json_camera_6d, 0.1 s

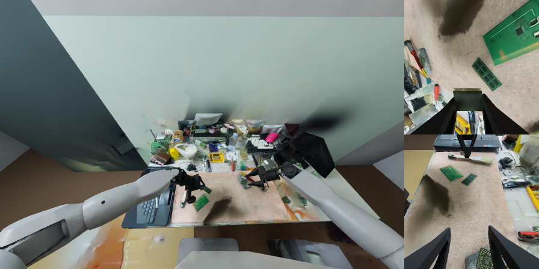R 275 269 666, -87 36 33, -4 -73 69, 45. L -2 314 687, 65 51 56, -76 48 44, 30. Base. Camera 801, 0 -69 -72
{"right": {"position": [0.275, 0.269, 0.666], "rotation": [-0.485, -0.587, -0.648, -0.037, -0.727, 0.686], "gripper": 0.045}, "left": {"position": [-0.002, 0.314, 0.687], "rotation": [0.044, 0.712, -0.701, -0.760, 0.479, 0.439], "gripper": 0.030}, "base": [0.000, 0.000, 0.000]}

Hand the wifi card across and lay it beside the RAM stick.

{"right": {"position": [0.275, 0.267, 0.665], "rotation": [-0.488, -0.584, -0.649, -0.036, -0.729, 0.683], "gripper": 0.046}, "left": {"position": [-0.010, 0.319, 0.692], "rotation": [0.042, 0.714, -0.699, -0.844, 0.400, 0.358], "gripper": 0.018}, "base": [0.000, 0.000, -0.001]}
